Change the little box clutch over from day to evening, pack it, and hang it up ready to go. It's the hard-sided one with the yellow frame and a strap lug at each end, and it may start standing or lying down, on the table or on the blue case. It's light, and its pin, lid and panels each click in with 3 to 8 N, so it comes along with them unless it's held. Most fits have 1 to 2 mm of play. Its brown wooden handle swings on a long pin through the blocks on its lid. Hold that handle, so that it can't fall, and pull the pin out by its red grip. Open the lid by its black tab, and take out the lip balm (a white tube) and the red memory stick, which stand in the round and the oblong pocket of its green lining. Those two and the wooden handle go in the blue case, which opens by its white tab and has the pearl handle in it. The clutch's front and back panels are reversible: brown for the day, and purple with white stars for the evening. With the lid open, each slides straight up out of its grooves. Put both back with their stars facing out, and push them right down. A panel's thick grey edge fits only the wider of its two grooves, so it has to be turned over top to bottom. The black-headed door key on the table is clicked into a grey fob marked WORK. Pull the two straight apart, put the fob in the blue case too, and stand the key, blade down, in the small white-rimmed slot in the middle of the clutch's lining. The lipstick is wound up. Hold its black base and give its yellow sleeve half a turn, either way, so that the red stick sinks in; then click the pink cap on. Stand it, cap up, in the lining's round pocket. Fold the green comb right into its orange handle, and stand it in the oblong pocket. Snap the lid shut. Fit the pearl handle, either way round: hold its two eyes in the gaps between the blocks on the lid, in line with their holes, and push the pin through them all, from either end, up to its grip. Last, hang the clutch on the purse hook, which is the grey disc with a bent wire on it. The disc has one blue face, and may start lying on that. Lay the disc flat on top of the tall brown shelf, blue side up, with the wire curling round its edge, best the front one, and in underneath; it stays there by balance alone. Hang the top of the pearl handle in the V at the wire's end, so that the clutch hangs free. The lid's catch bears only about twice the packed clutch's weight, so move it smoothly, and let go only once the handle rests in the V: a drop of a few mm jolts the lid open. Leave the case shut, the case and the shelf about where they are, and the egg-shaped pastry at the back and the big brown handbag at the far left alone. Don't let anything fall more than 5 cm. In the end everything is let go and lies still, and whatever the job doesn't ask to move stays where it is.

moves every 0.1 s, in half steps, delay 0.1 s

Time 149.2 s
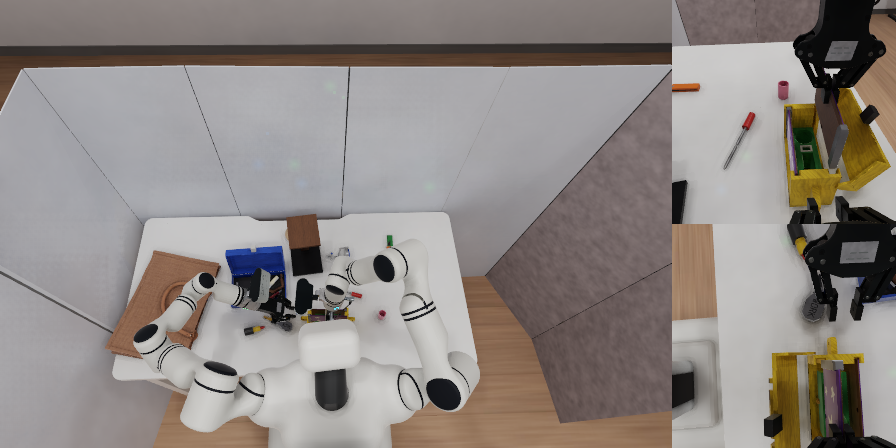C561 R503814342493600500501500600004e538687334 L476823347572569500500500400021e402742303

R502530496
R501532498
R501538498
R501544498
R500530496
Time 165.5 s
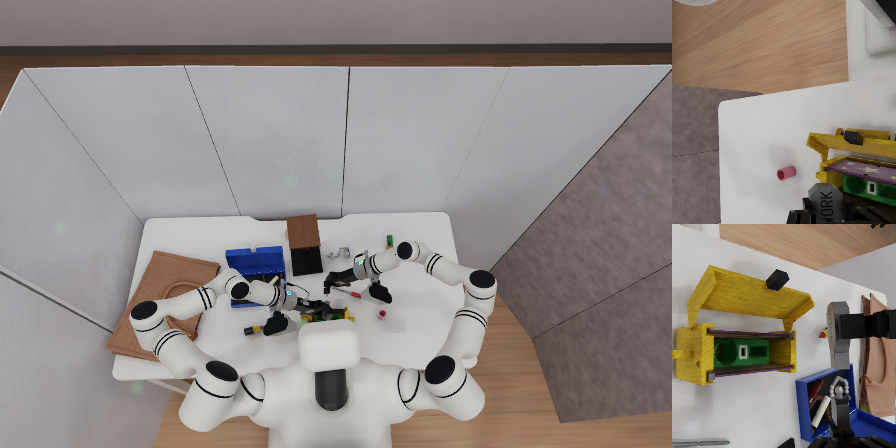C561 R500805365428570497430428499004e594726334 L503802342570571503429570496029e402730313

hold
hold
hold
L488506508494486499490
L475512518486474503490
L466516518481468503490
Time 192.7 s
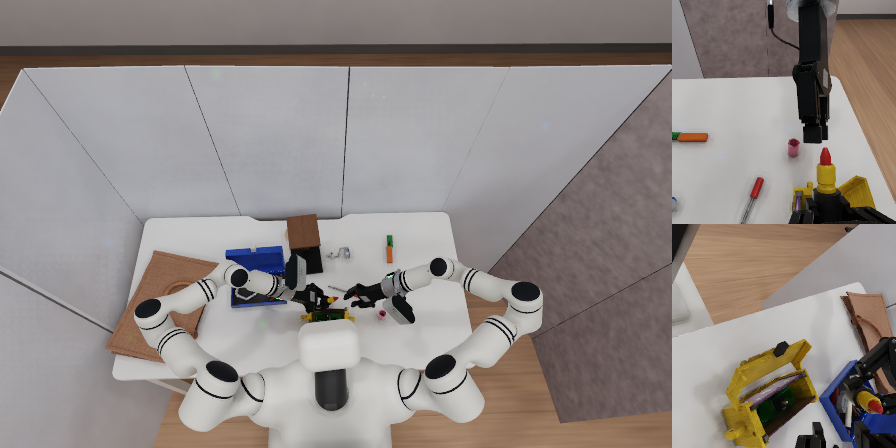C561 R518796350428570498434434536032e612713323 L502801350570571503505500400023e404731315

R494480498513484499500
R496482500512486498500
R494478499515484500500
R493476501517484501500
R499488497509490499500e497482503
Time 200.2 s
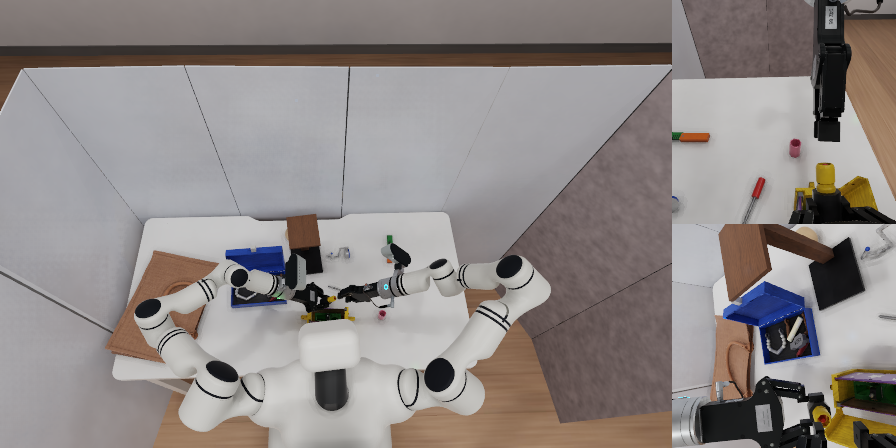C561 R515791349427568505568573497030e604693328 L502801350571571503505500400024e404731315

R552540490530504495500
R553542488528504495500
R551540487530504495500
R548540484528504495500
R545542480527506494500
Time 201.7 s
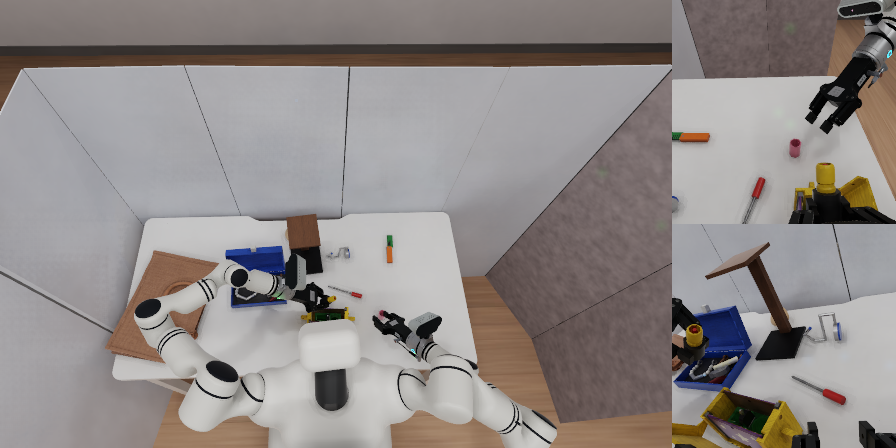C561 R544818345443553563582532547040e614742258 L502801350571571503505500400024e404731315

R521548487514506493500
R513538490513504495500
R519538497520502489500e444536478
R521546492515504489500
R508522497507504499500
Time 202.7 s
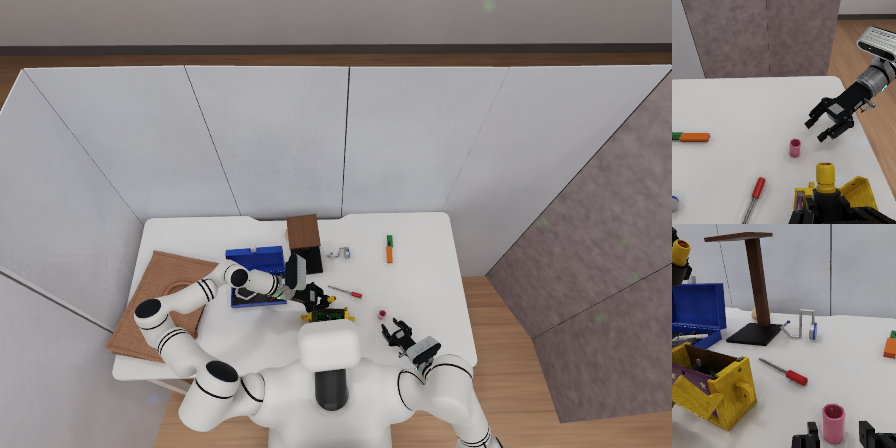C561 R554835343453544577586505550040e593757248 L502801350571571503505500400024e404731315

R503512499505500498500
R506510502506500496500
R506512501506500496500
R502508501
R500504500
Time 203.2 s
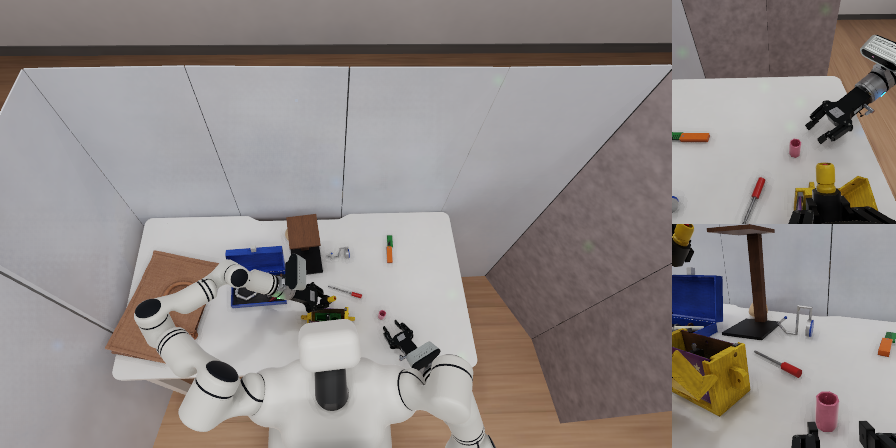C561 R555838343454541579586500550040e589760250 L502801350571571503505500400024e404731315

hold
hold
hold
R491510522
R482518538
R479514534
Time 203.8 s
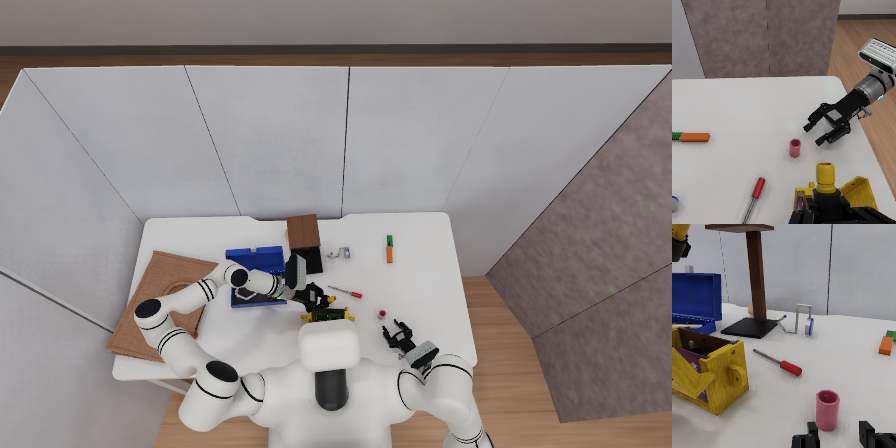C561 R554840345454541579586500550040e588761252 L502801350571571503505500400024e404731315

R484510528
R487512525
R489510521
R492508514
R493506512
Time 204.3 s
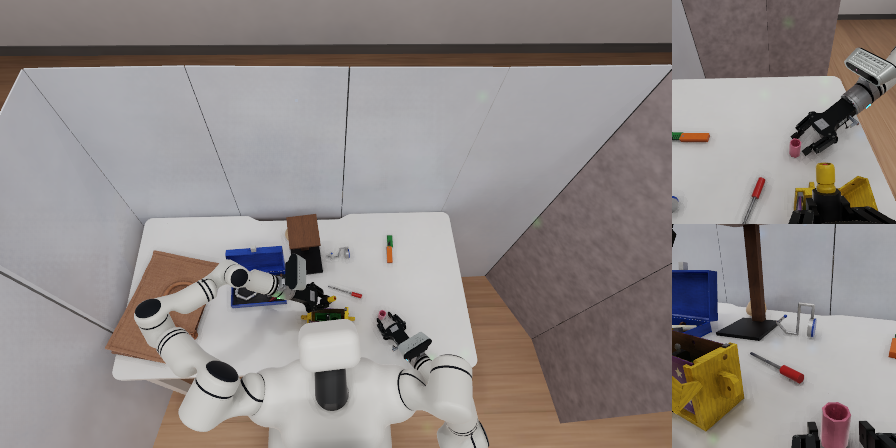C561 R551842351454541579586500550040e587765258 L502801350571571503505500400024e404731315

R493506512
R493506512e507504518
R495508513e509504519
R501508513
R501508507
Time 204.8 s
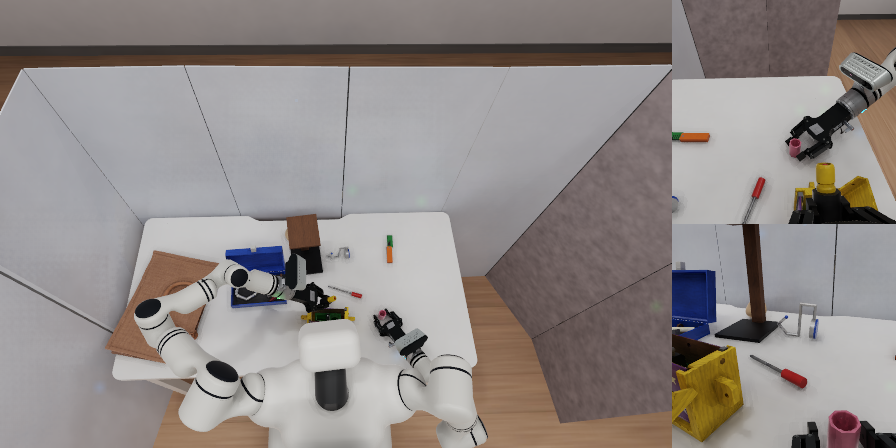C561 R548843354454540579586501550040e587766261 L502801350571571503505500400024e404731315

R501504503
hold
R500500500500498500460
R500500500500498500460
R502500501500500500473
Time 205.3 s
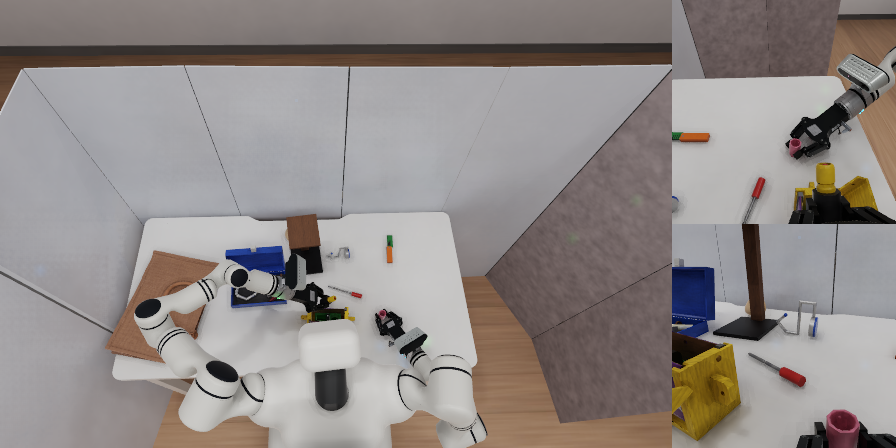C561 R548844355454541579586500551026e587766262 L502801350571571503505500400024e404731315

R503502499500500500478
R501502498500500500478
R500500500500500500478
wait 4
R500470500 L500500500492494499490
R499440502501500498490 L501500498483488495490
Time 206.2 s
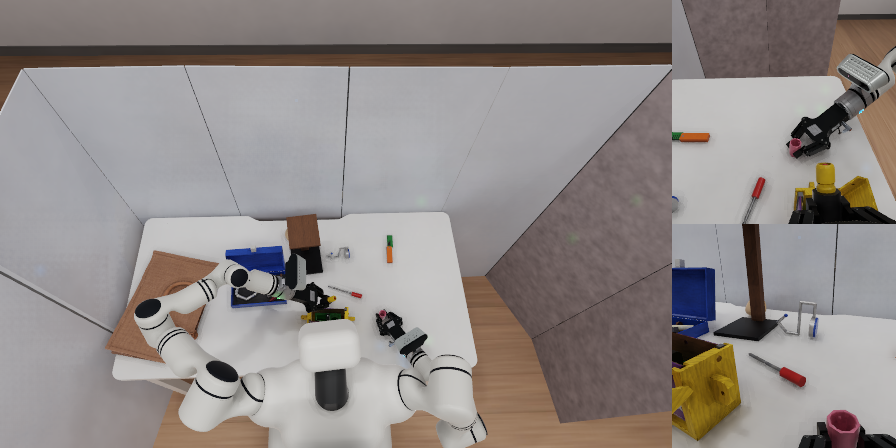C561 R548843355454541579586501551024e587766261 L502801350571571503506499400024e404731314

R503428499 L501500498481486494490
R497446501511492489490 L502500496475480494490
R489458506520486483490 L500500496470478494490
R479468508523484482490 L500500496468478493490
R471468512527482483490 L502500496468476493490
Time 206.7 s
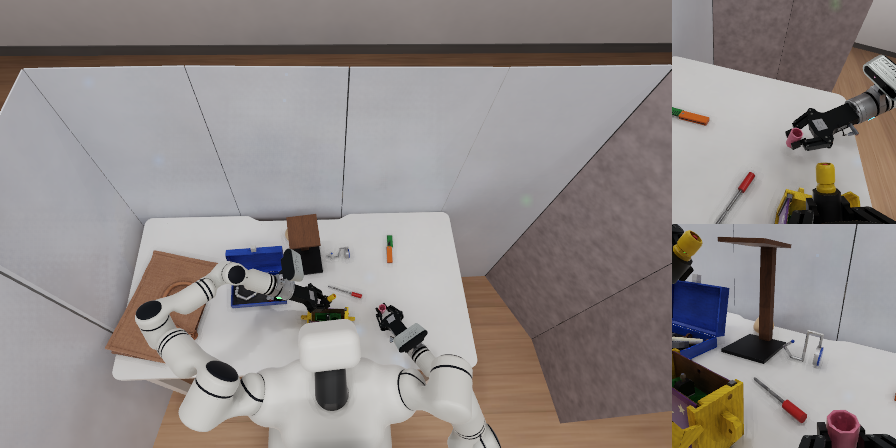C561 R546830357452537579582488555024e591761255 L503800349574567500521476405024e404732314

R469470513527482483490 L502502496468476493490
R467472512525482482490 L502502496470478494490
R467472512528482481490 L501502494468478493490
R469472513528482481490 L501502494469478491490
R467472512525482482490e507506520 L500502496468476493490
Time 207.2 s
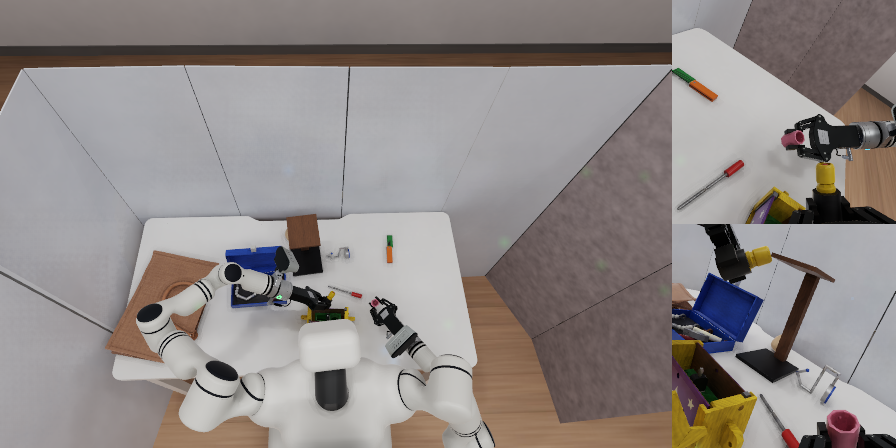C561 R540823360445528579568459561024e589763257 L503800349579562497537450422023e404734312

R469472513527482483490e510504524 L500502496468476493490
R472472514527482483490 L502502496471478492490
R474474515525482482490 L502504496470476494490
R469472513526482480490 L502502496468476493490
R469472511526482480490 L502500496471478492490
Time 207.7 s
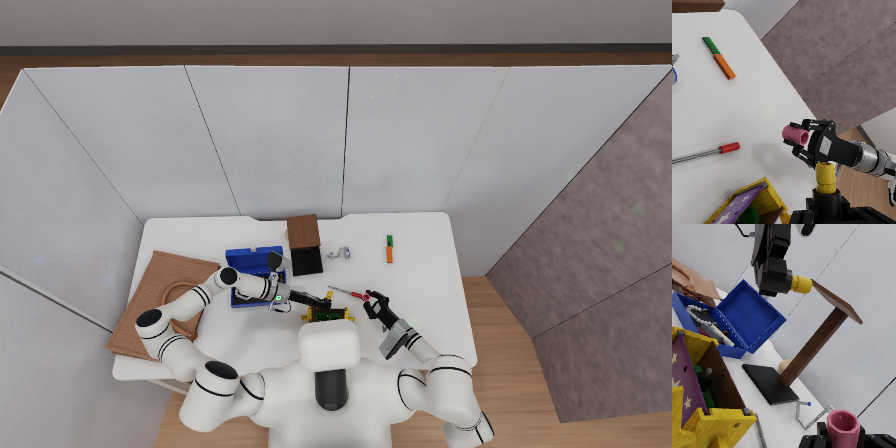C561 R533817363437520575549435558024e590765262 L504800348583556498547428449023e403737310

R469470511528480481490 L500502496470478494490
R470468513528480481490 L500502496468476493490
R471472512526480480490 L502500496469476491490
R471472512528480479490 L502500496471476492490
R471470512528482479490 L502500494470478494490
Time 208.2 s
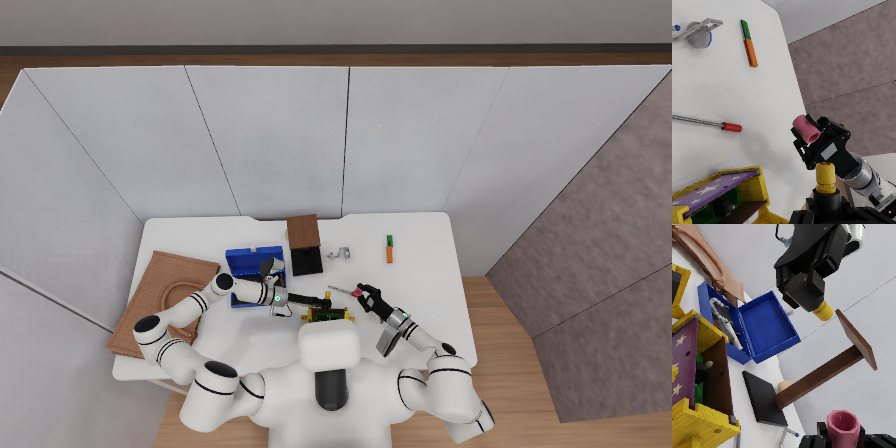C561 R526810366429515568526415546024e592765268 L504800347587550501549415482023e402738307

R469472511528482481490 L502500494468478493490
R471472512528480481490 L499502497483486495490
R471472512526480480490e521492537
R471476507526480479490
R471474507528482479490
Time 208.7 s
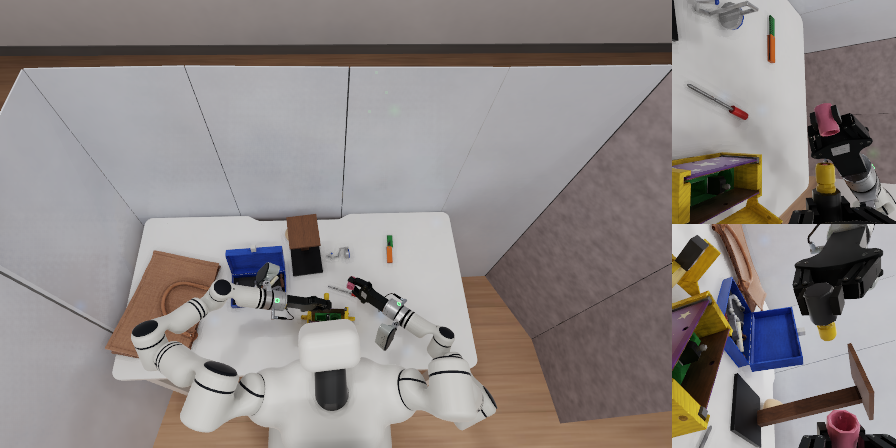C561 R518804369421514559503404526024e595765276 L504800346588547504547412502023e401739304

R469480502528482481490
R467484497526482480490
R466488492526480479490
R465490490528480479490
R465490490528482481490
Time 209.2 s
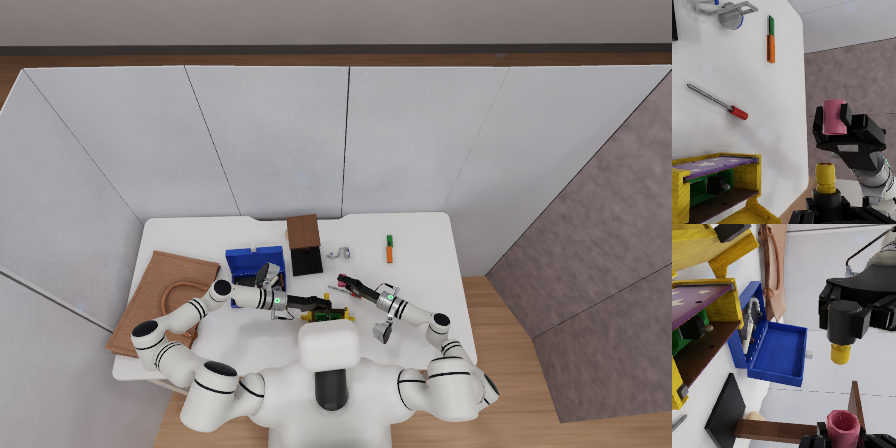C561 R510800369415516550483402501024e597764282 L504800346588547504547412502023e401739304

R463490489526482480490
R478492495516488487490e511492520
R483494495515490489490
R483496495516488487490
R479492493516488487490
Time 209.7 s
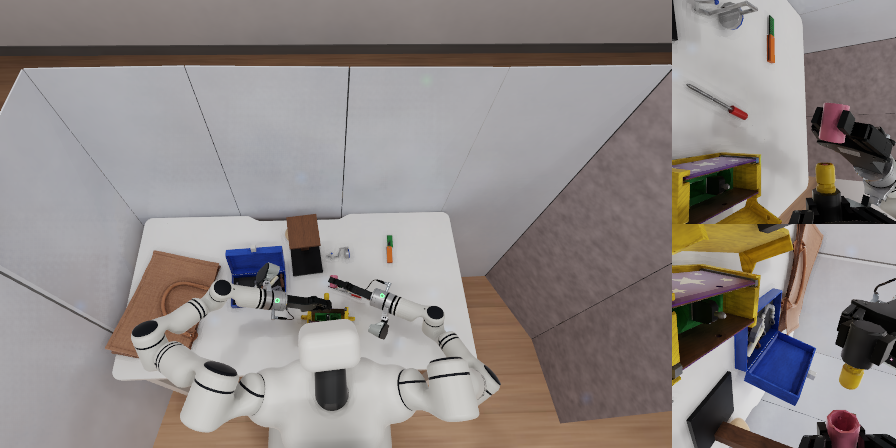C561 R504799367412519542470406481024e598763287 L504800346588547504547412502023e401740304

R488494497509494493490
R489496495509494495490
R487498495510492491490
R483496495512490492490
R484494496512492492490
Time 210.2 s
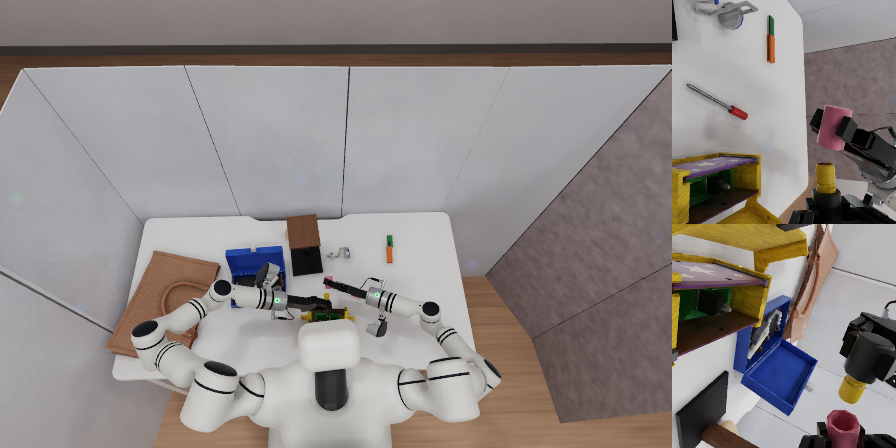C561 R500798366410522538465411470024e599762290 L504800346588547504547412502023e401740304

R487496495510492491490
R493496497506494496490
hold
hold
R497500497
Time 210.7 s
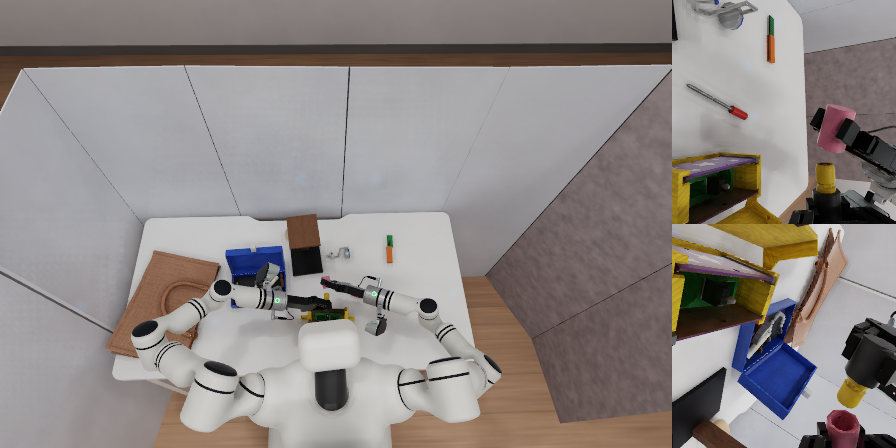C561 R499798365410524536463415464024e599761292 L504800346588547504547412502023e401740304

hold
R497500492
R497500488
R497500486500498500490
R498502488
R497504488503498499490
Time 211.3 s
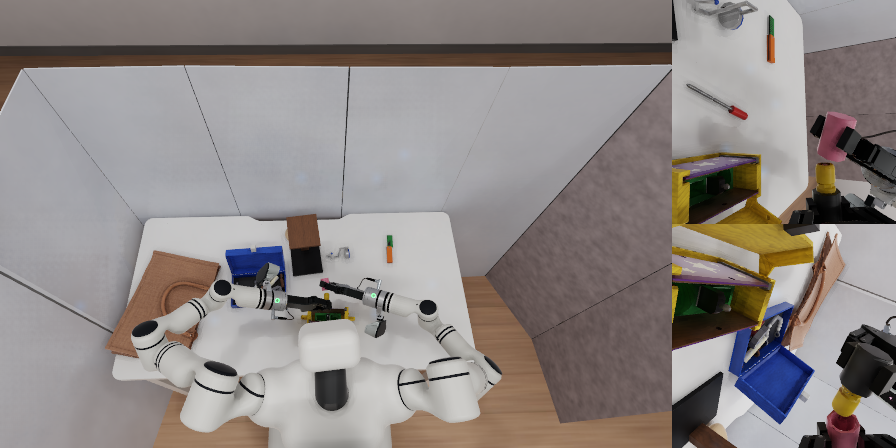C561 R498797363409523535464414463024e599761292 L504800346588547504547412502023e401740304

R497504486
R498504490
R500504496
R503506499
R504508500
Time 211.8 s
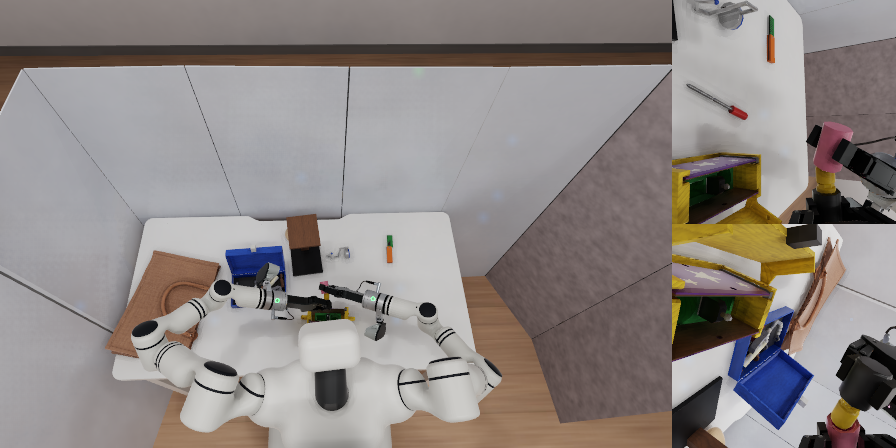C561 R497798361409524535463415462024e600761290 L504800346588547504547412502023e401740304

R503508497485506500490
R503508497472512499490
R506506496473512497490
R506506496474512495490
R506506496471512496490
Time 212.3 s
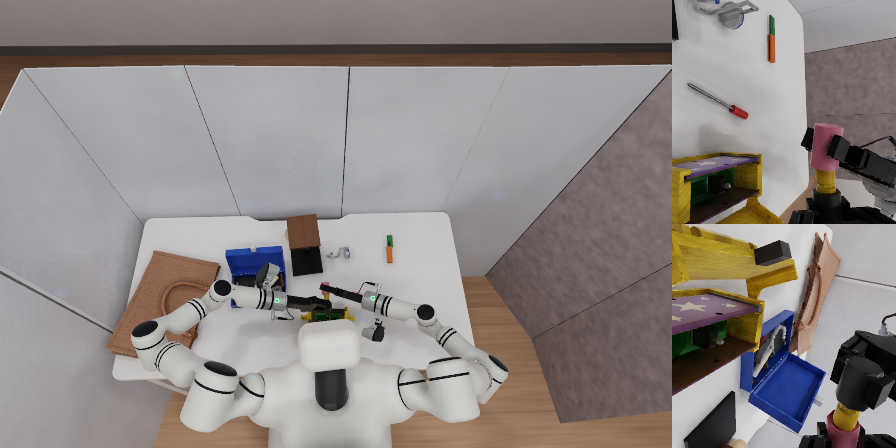C561 R498800361412530538462409484024e603758292 L504801346588547504547412502023e401740304

R506504496474510495490
R501500492488504497490 L500498504
R501494487 L501498503
R500498480e510488502
R498498475e510488502
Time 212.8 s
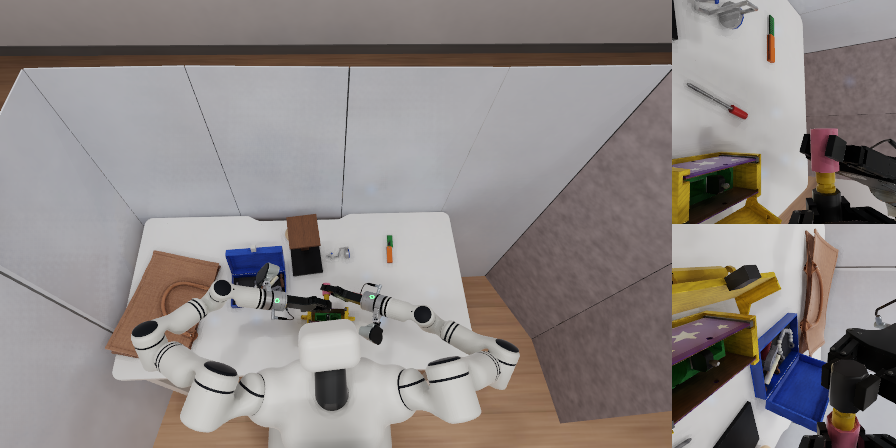C561 R499801360415537539460409499024e609751299 L504800346588547504547412502023e401740304

R499498482
R498498484
R498498480
R498498480
R497498486
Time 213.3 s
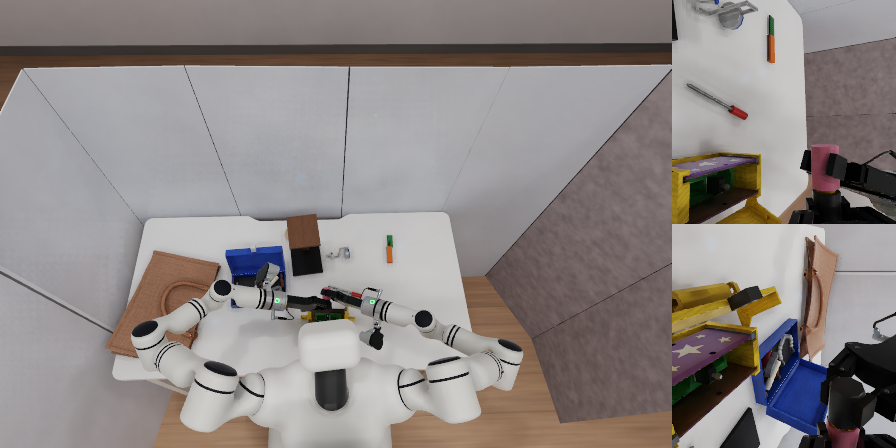C561 R499801357415537538459409499024e611749299 L504800346588547504547412502023e401740304

R497498492
R497500492
R497500492
R497500492
R497500492
R499500493
R498500495
R497498497
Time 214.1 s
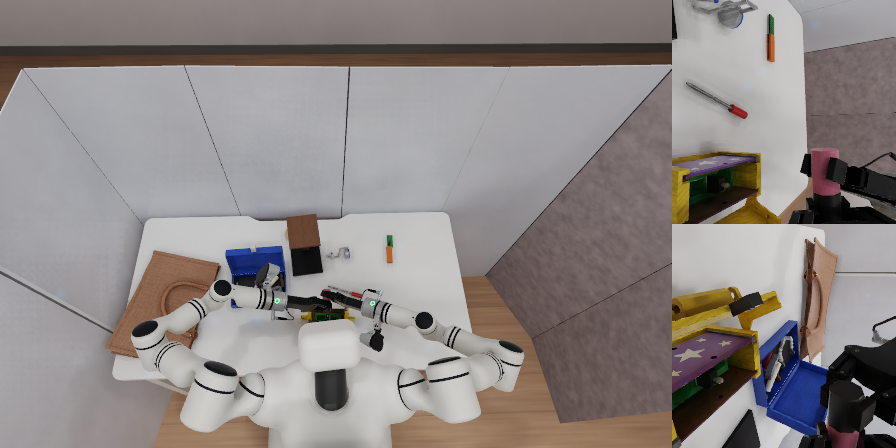C561 R499801356415537538459409499024e611749298 L504800346588547504547412502023e401740304

R497498497
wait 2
R499500497500500500514
R499500497500500500514
R498500499500500500511
R504500510
R505500509
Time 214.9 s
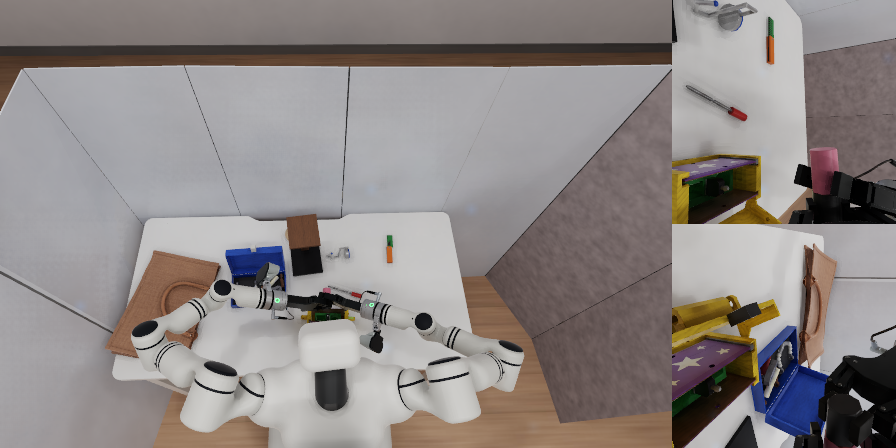C561 R498801354415537537460408499036e611749298 L504800346588547505547412502024e401740304

R506502507
R505502504
R527490492498500499500
R552478479
R561478474
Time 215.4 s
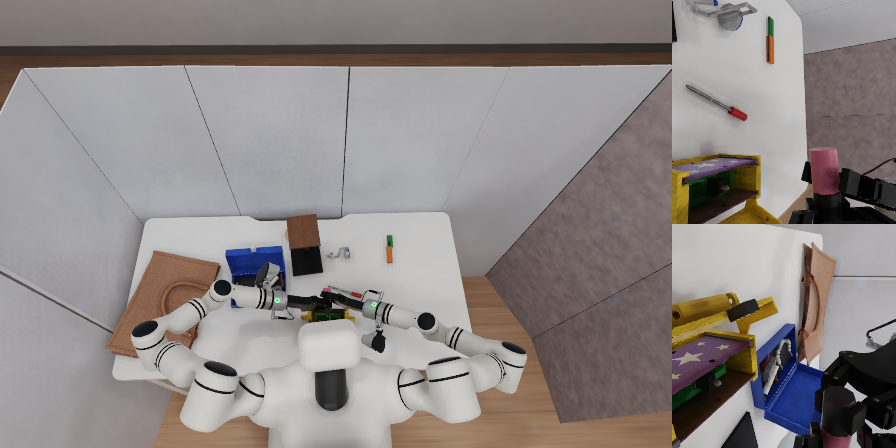C561 R501798354415537537460408499036e613747297 L504800346588547504547412502024e401740304

R544486478489488500500 L500500500540522504490
R526486480480478500500 L500500500578544505490
R515488491479474498500 L500500500588548503490
R504490495479472498500 L498502499588546503490
R502488501482472497500 L498502499588546503490
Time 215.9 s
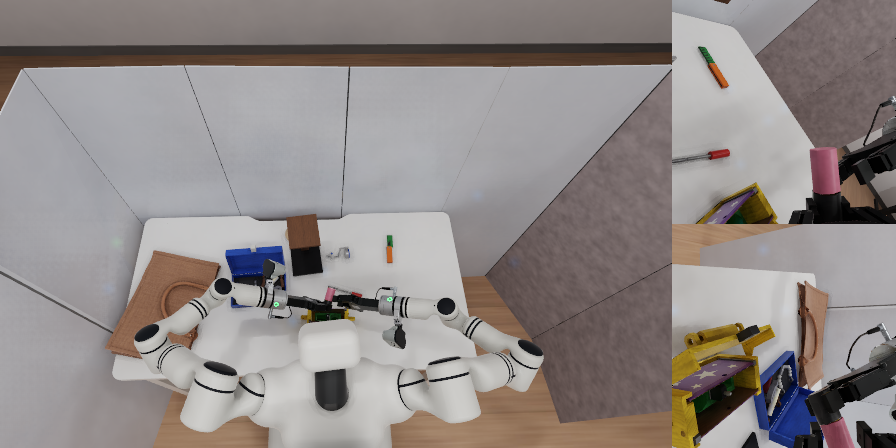C561 R509794349410540519460409505036e617740299 L504800346588547503540429441024e402743302

R501484498484472497500 L500502500588546503490
R500484500486474496500 L500502500587546504490
R500484504488478493500 L500502496587548504490
R501484509491482490500 L503500488549530501490
R500484515496486490500 L504502480507510499490
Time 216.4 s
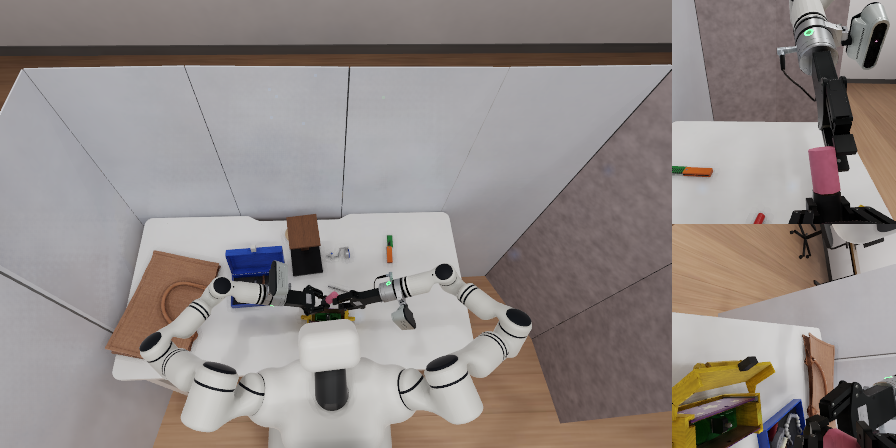C561 R509791345412545489454412509036e612734315 L503800349588547507508499400024e405748300

R500482520498490488500 L503504477
R501484518499492487500 L502504479
R502484516503494482500 L503502484
R502488501504494480500
R500484500508496477500
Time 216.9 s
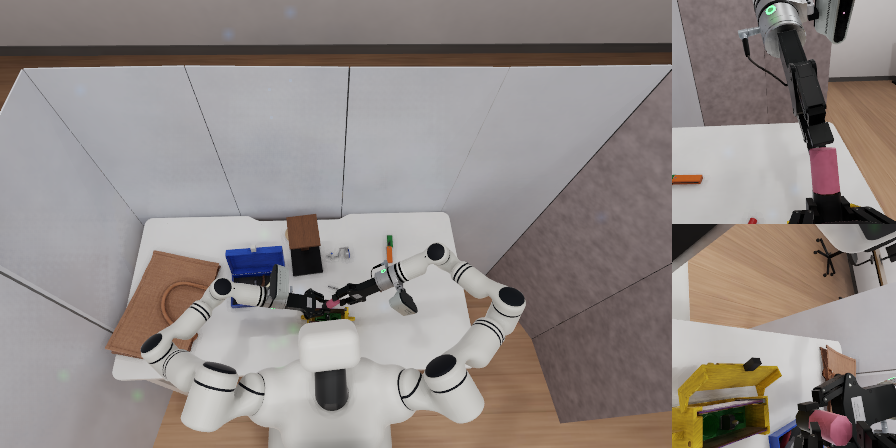C561 R509788347419556481442419507036e607725325 L504800346588547504504500400023e405749299

R502486501508498475500e492426523
R501482503511502474500
R502480505512504472500
R500480504515506469500
R500482504513508469500
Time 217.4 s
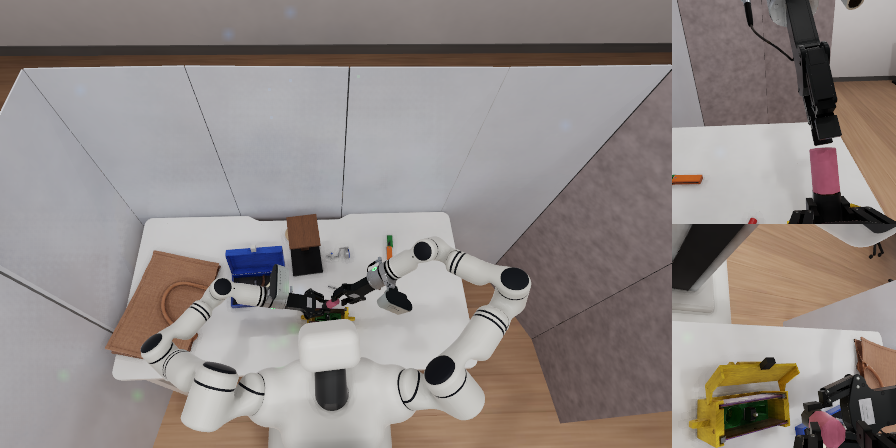C561 R510786346435575486424435506036e604707330 L504800346588547504504500400023e405749299

R498476504515506469500
R498478506514508467500
R494482504510502482500
R492486503508496497500
hold
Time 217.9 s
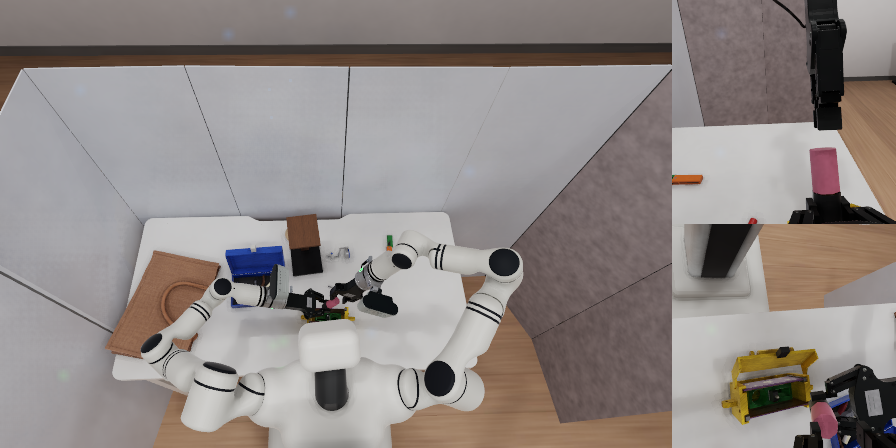C561 R510782346454588496412454508036e594689333 L504800346588547504504500400023e405749299

hold
hold
hold
R497514503498502504500
R495524502495502507500
R496528500492504508500
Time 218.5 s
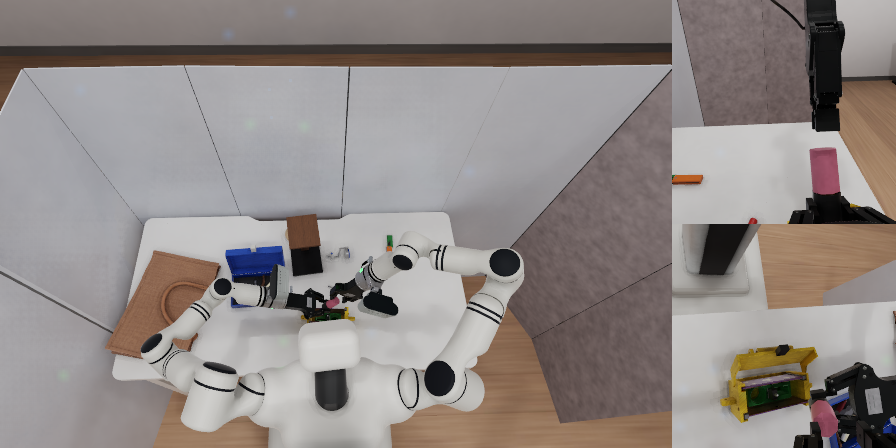C561 R510783346452588497412453508036e594690333 L504800346588547504504500400023e405749299

R496520500495504507500
R494516498
R492514499
R492514499
R492514499
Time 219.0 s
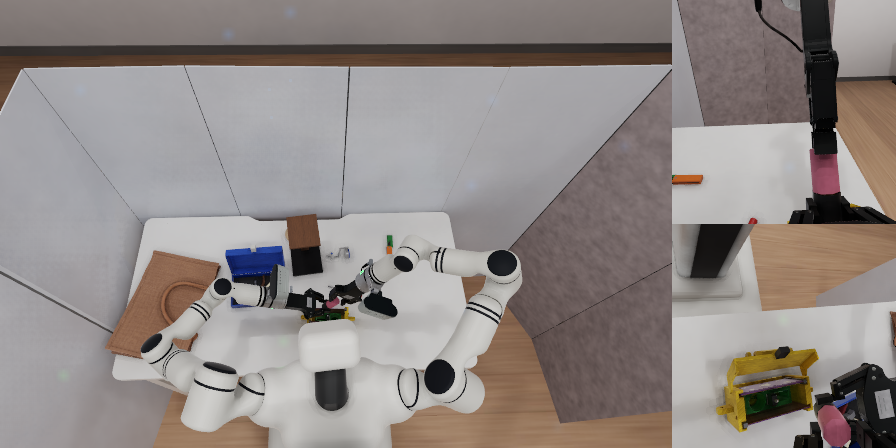C561 R509788346449586495414450510036e595694334 L504800346588547504504500400023e405749299

R492514499
R492510499
R496504500
hold
R499500502500500500465
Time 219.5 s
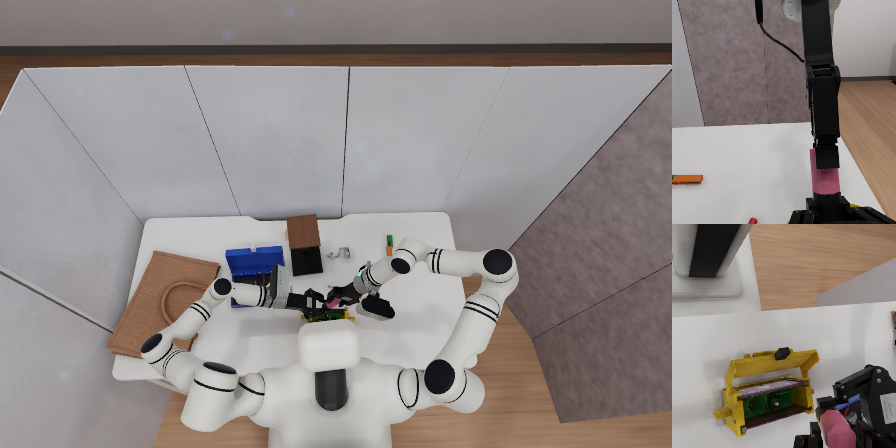C561 R507790346449586495414450511036e594696335 L504800346588547504504500400023e405749299

R497500501500500500465
R497500501500500500478
R498500499500500500478
R500500500500500500478
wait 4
L501500498500500500514
L501500498500500500513
L501500498500500500511
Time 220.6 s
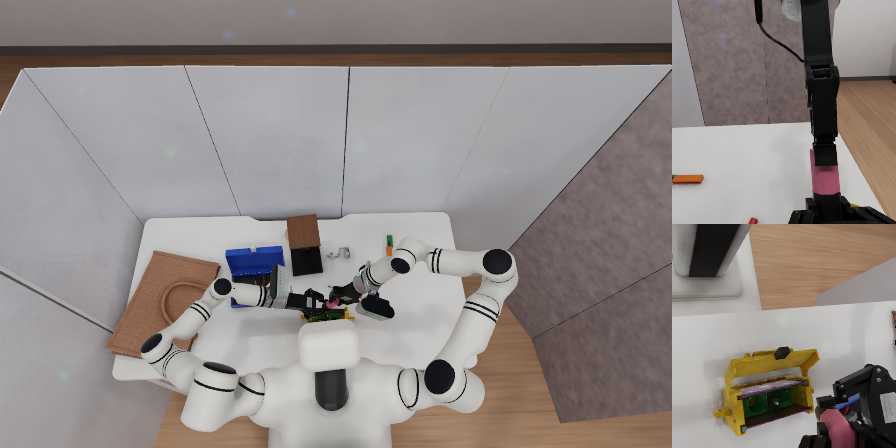C561 R507790346449586495414450511024e594696335 L504800346588547504504500400029e405749299

hold
hold
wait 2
L472490499
L444478498
L430474501498500504500
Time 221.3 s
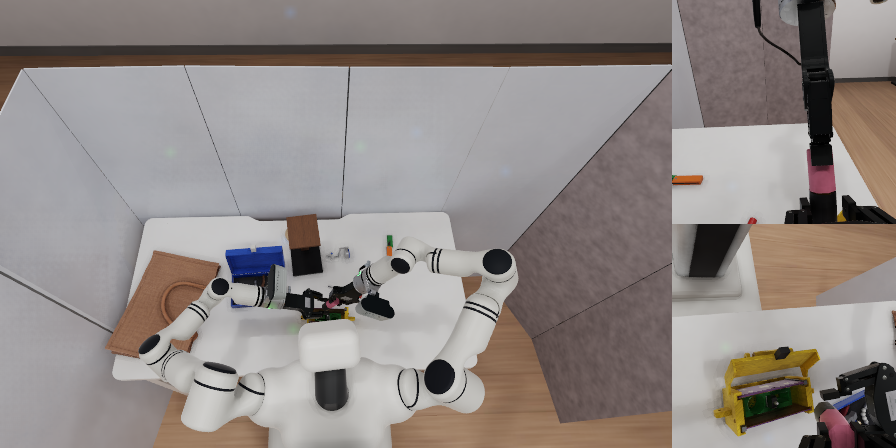C561 R507790346449586495414450511024e593695336 L501798346588546504504500400035e404748298

R500514500500498489490 L435506500498500510500
R502528501503498477490 L438536504501502513500
R496528500504494476490 L442546504500502515500
R494524499506492476490 L446548503498502514500
R496526498504494476490 L450550505500504515500
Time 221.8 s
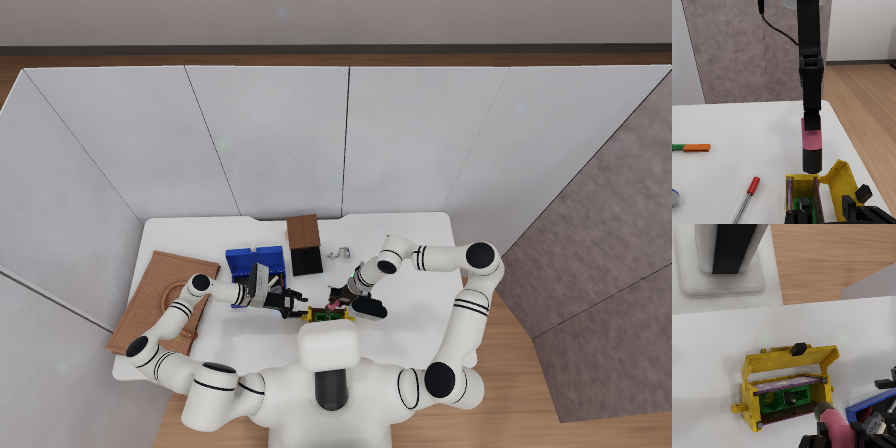C561 R508795347462593496408463509024e584693339 L485803346584554503503500400035e400743297

R497526497504492476490 L450556505499504517500
R496518500503496484490 L470534505500504511500
R496520498503496484490 L470536505500502511500
R500526500503496477490 L464548504499504513500
R499528497504494476490 L453558504497504516500
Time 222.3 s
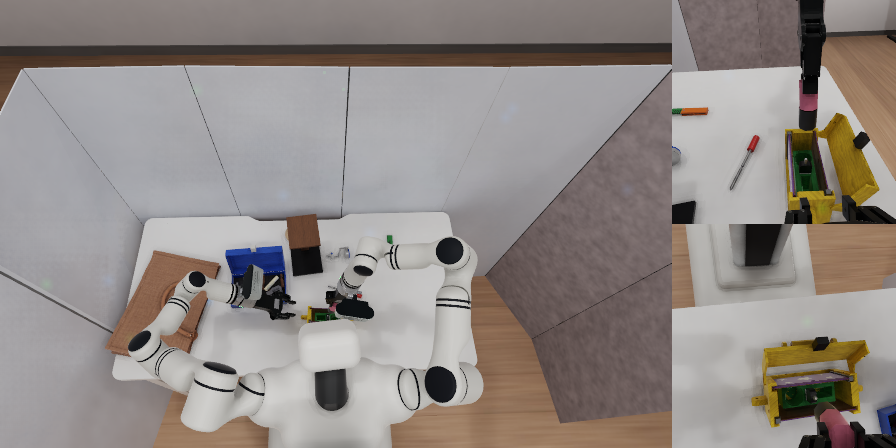C561 R508802347480598498402480506024e569693342 L475815348577564501500501400035e401743300

R497518497503494484490 L472532503501502509500
R500526496502496486490 L510534502500502504500
R503536499503498484490 L532546501
R500536496501496483490 L535548500
R497522497500496489490 L523528501
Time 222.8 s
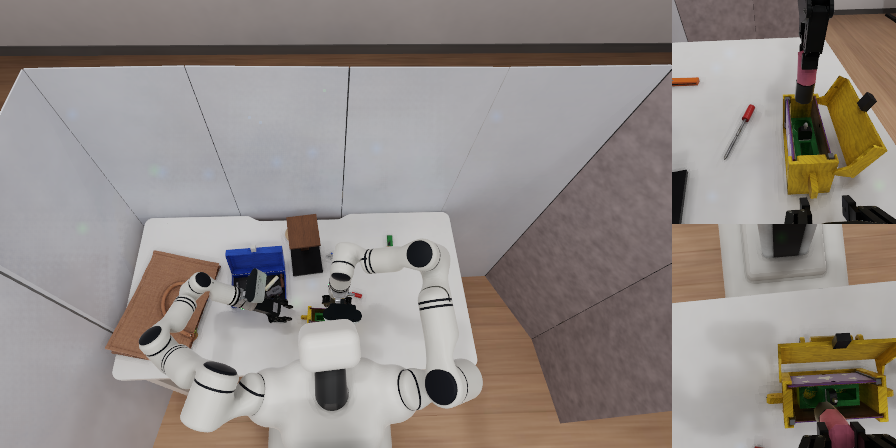C561 R509809348496600500400496503024e555696342 L473827348572569499499500400035e405746303

R500524496 L511510500
R502530496
R501530498e484512497
R499526497e486510498
R496516498
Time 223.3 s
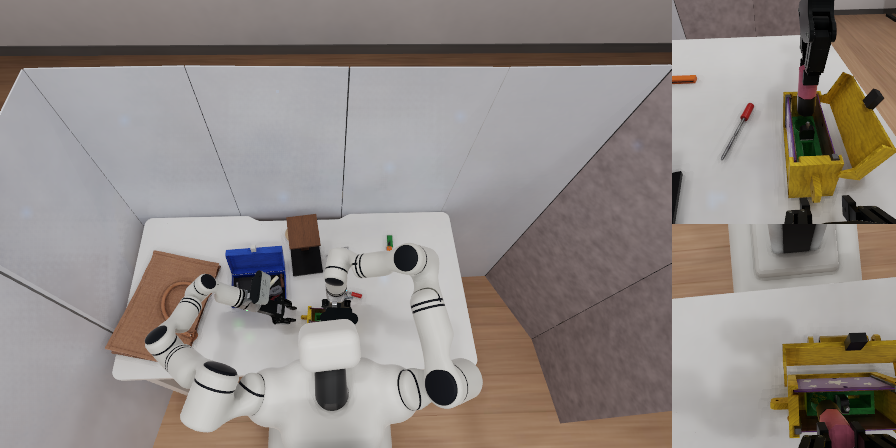C561 R509816347500600500400500501024e550700342 L475829348572569499499500400035e407748304

R496514498
R500516500
R500516500
R501516498
R502512501
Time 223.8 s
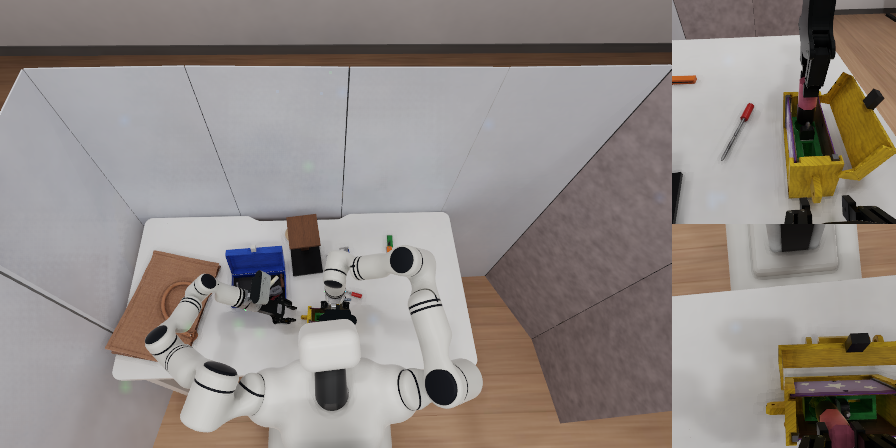C561 R508819347499600500400499501024e549703342 L476829348572569499499500400035e407748304

R500506500
hold
hold
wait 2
R504502502499500497490
R504506502496500494490
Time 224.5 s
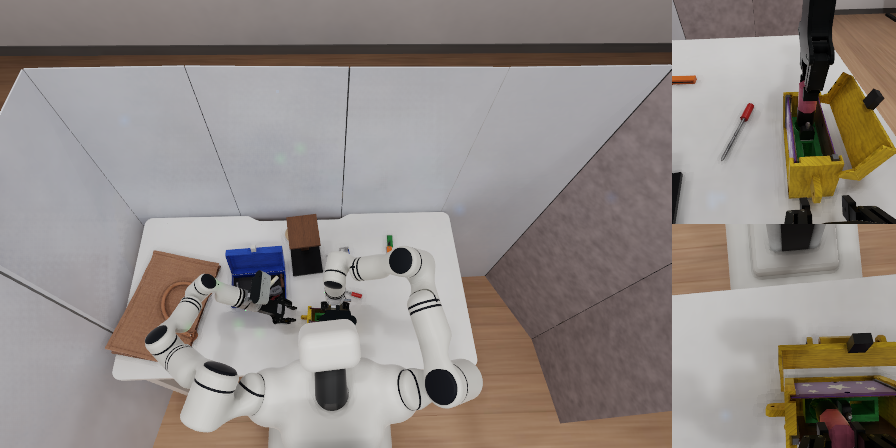C561 R508820347499600500400499501024e548704342 L476829348572569499499500400035e407748304

R503512499
R500518496
R502520494
R501522498
R501524498
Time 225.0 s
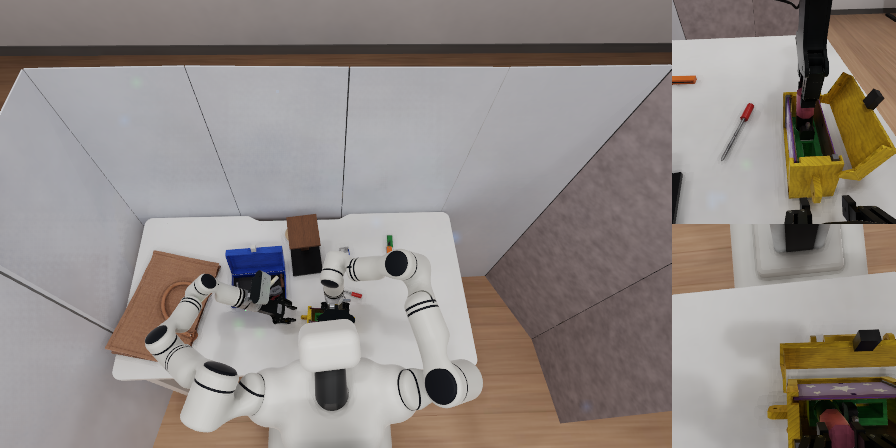C561 R509824348502600498400502501024e546708341 L476829348572569499499500400035e407748304

R501522498
R499518497
R498516499
R501516498
R501516498
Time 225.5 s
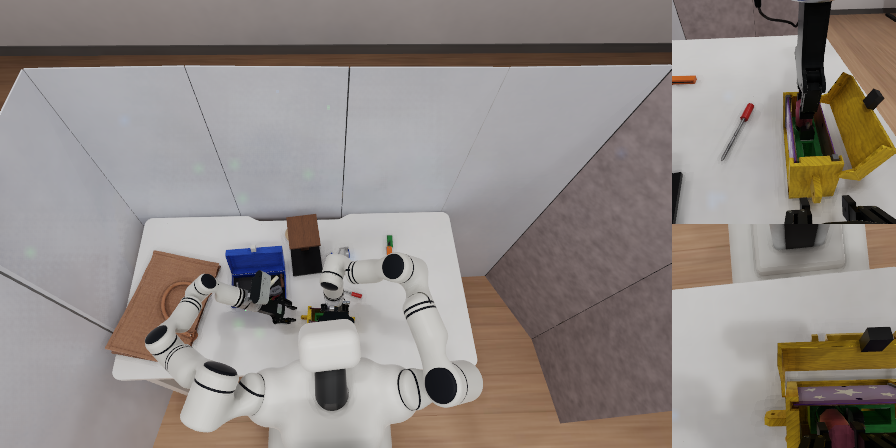C561 R509829348502600498400502501024e546711341 L476829348572569499499500400035e407748304

R501514498
R501508498
hold
hold
hold
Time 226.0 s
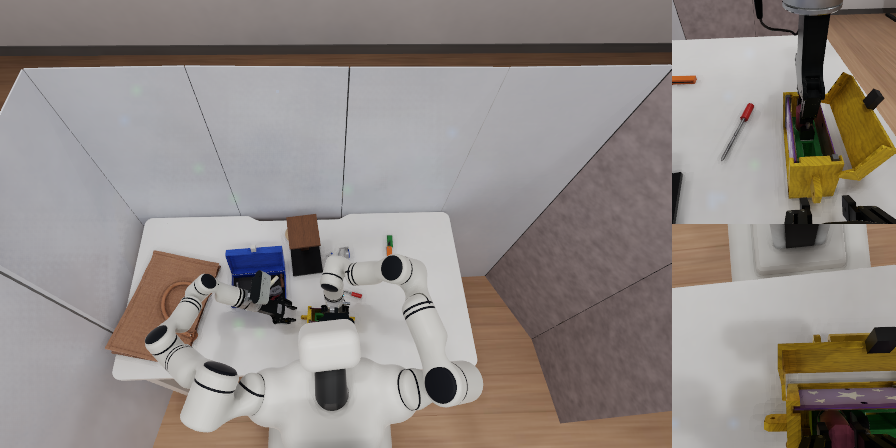C561 R509831347502600498400502501024e545713341 L476829348572569499499500400035e407748304

R500500500500500500514
R500500500500500500506
hold
hold
hold
hold
